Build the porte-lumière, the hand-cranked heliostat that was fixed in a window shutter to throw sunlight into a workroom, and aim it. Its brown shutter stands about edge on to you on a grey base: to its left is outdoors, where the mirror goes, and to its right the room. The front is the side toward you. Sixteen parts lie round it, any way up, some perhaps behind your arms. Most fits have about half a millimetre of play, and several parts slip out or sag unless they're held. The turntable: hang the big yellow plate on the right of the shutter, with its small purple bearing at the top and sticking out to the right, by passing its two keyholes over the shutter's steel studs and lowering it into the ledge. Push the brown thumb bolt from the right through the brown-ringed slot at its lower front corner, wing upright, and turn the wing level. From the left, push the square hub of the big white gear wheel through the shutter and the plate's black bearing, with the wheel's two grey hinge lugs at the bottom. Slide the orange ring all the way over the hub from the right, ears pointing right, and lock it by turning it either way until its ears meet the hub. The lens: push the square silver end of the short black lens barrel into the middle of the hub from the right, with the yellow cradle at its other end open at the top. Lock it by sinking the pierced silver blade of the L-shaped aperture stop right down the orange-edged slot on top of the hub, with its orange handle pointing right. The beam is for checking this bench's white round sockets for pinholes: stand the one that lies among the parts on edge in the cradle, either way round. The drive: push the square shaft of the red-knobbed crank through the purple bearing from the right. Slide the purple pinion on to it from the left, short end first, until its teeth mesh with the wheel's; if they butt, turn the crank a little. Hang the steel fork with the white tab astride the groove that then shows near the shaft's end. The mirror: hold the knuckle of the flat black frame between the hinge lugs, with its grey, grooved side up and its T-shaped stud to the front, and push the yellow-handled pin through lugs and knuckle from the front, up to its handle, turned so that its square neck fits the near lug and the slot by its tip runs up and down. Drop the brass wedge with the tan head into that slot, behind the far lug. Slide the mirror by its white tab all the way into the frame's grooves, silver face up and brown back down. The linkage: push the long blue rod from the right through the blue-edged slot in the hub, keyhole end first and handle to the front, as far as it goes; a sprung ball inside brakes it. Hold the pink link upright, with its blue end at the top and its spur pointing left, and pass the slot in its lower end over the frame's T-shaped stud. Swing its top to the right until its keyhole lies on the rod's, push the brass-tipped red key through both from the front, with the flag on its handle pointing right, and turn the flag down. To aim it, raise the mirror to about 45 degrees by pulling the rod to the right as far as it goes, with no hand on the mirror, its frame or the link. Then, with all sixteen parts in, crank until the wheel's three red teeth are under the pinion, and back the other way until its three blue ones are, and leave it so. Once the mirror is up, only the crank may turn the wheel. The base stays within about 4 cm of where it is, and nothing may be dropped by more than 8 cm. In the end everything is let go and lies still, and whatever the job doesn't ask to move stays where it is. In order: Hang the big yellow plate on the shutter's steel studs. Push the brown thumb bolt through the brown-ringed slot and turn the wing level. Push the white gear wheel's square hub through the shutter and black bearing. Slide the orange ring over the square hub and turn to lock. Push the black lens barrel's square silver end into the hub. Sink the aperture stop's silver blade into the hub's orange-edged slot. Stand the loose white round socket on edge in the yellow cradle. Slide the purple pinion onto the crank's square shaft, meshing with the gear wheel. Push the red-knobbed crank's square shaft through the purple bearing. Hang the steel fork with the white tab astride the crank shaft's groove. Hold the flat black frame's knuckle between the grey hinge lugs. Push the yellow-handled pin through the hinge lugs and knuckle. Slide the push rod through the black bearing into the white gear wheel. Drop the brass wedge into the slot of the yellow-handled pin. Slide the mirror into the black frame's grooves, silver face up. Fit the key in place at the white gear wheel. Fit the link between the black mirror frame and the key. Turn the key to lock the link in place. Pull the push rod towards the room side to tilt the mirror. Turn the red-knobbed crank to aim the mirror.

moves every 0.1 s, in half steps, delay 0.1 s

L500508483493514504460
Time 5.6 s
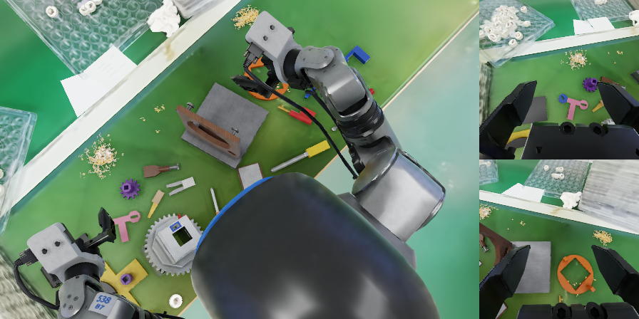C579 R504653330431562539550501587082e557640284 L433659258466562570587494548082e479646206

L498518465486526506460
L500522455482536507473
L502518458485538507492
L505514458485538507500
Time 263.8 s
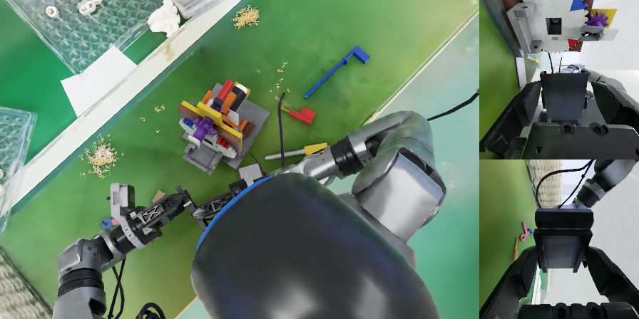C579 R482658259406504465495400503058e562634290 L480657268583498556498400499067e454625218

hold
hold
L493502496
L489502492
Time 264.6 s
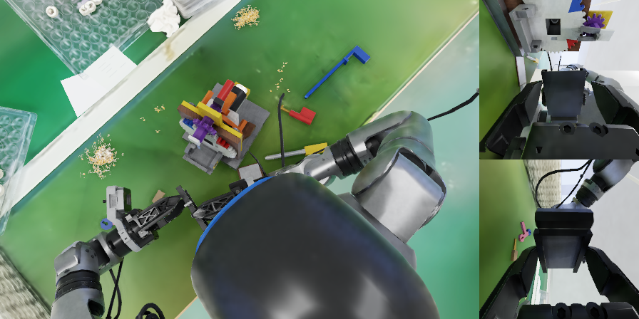C579 R483657259406503465496400503058e562634290 L478656267582497557497400499067e454625218

L483506489
L487506490
L491504494
L497504497
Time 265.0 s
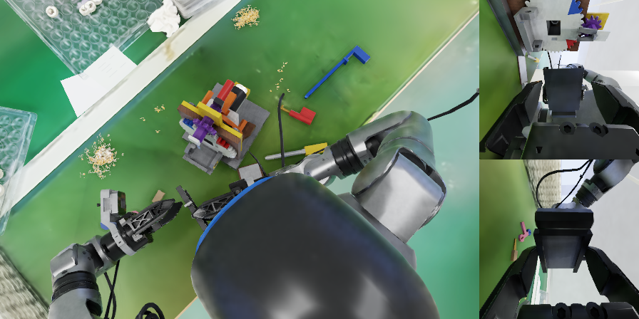C579 R483657259406503465496400503058e562634290 L476656266582497557497400499067e453624218

L497504497
L497504497
L499504499
hold
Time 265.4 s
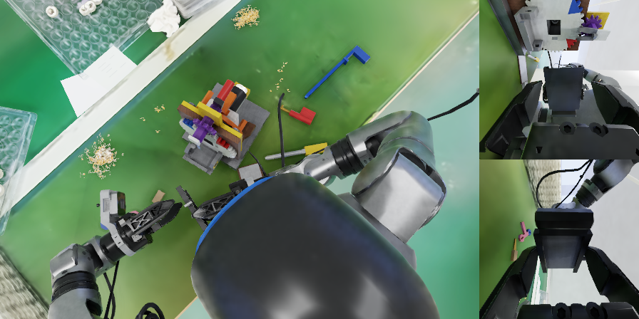C579 R483657259406503465496400503058e563634290 L476656265582497557497400499067e453624218

hold
R510504507513492493490 L494500494504504510500
R520508514524484487490 L490496493510508518500
R526504514531480486490 L487494487517512525500
R526498508531478486490 L490490487521518529500
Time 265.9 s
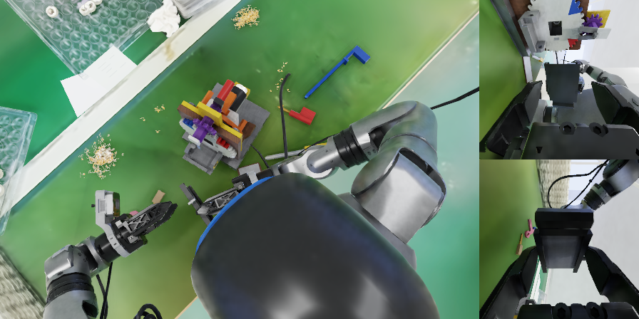C579 R485659261409512460490401492058e563630294 L474657264584502555506400496067e453623217

R524496507532478487490 L490490485523520531500
R524496507532478487490 L491490486524522532500
R521494504532478490490 L493492485524522532500
R521494504532478490490 L494492486523524534500
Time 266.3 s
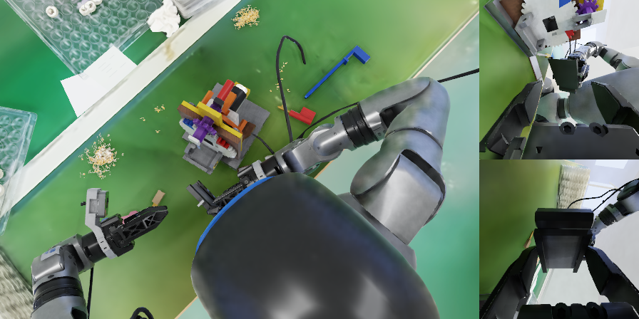C579 R490660263418530452483406470058e565623299 L471655262588513546524405482067e451619216

R520494500534478491490 L496492487524524532500
R518494496535478493490 L497492489524524532500
R514494491535476495490 L497494489524524532500
R513496490535474495490 L497492492527526532500
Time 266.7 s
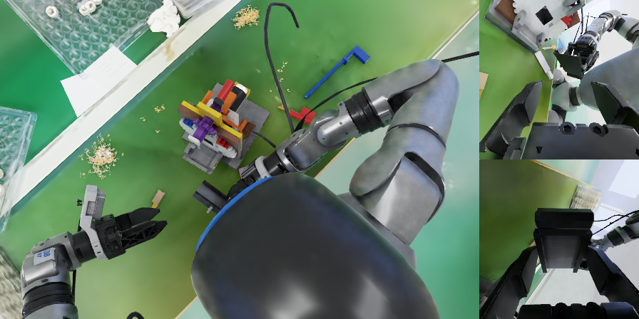C579 R494659263427546448483416449058e564617303 L470654259590525536538414466067e450615214

R510498490535474498490 L499492493527526532500
R508502489535474498490 L500494494527526532500
R506504489535476501490 L501494496526526531500
R501506490534476503490 L501494499527528529500
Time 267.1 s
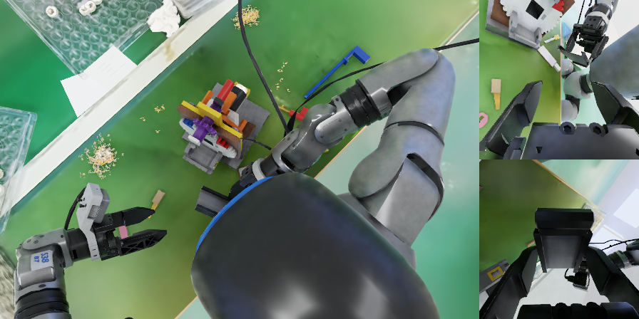C579 R496659261437558449492429430058e561615305 L469654257588538527547429448067e450612212

R496506493535478504490 L501492501527528529500
R493508496537478505490 L503492503530528529500
R489508500538480507490 L504492504530528529500
R486508503538480510490 L506492506531528528500
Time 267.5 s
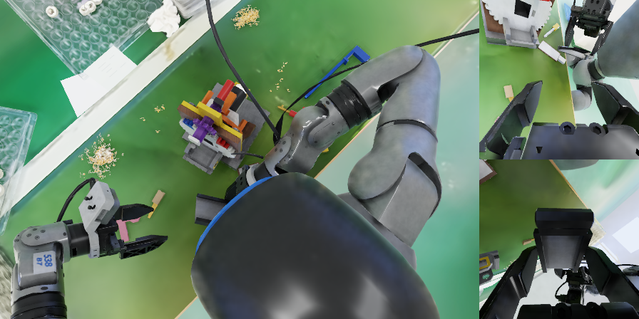C579 R495660260442567454505446416058e557616306 L469653256584550519548446431067e449610210

R480504509540484511490 L507492510531526528500
R477504512541484512490 L509490511533526527500
R473500516540486514490 L511488514533528527500
R472498517540488514490 L513488515533528524500
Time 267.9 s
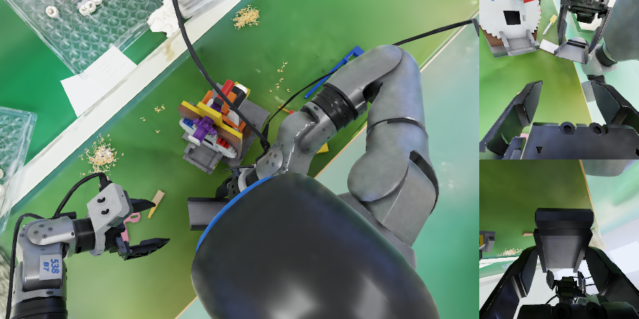C579 R492661260442573464519469407058e551617307 L470653257578561516543467416067e449608209

R480498514527494510490 L510490513524518515500
R482496513521496510490 L509490511520512511500
R482494513518498510490 L507490510516510510500
R477492512518496510490 L509490508516512510500
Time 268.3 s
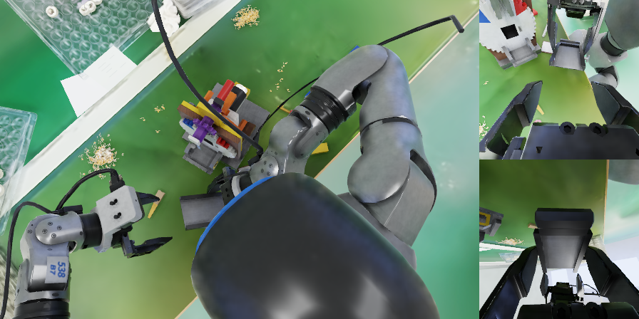C579 R489661262440575473525486404058e546618307 L472652258573566516536482409067e449607208

R480492511518496510490 L507490510516512510500
R485494510513498507490 L506490508513508507500
R489496509507500504490 L509490511516510507500
R492494506 L510488513518512510500
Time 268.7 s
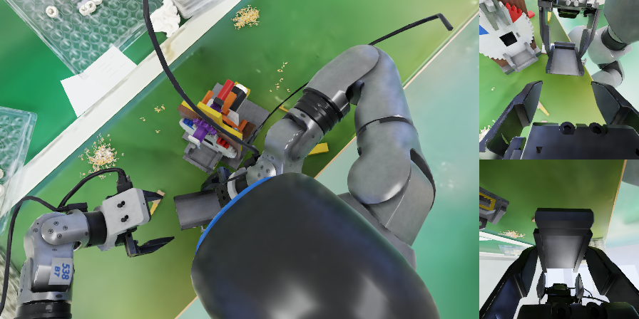C579 R487661263438575478528495404058e544618307 L473651259571569515531489406067e449607208

R492494506 L509490511517510508500
R493496504 L506490508510506504500
R493496504 L503492506507502501500
R493496504 L503494506
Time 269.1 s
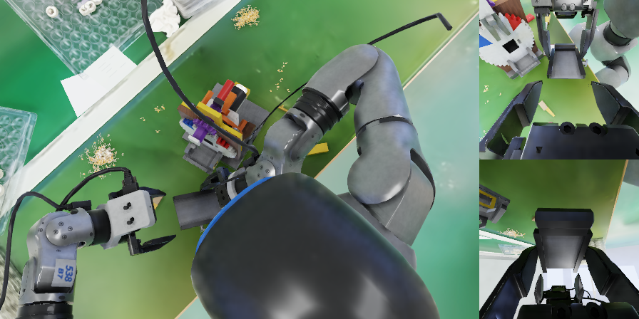C579 R487661263438575478528496404058e543618308 L474651260569570517527496404067e449606208

R494496503 L503494506
R496496501 L501496504
R496496501 L503496503
R496496501
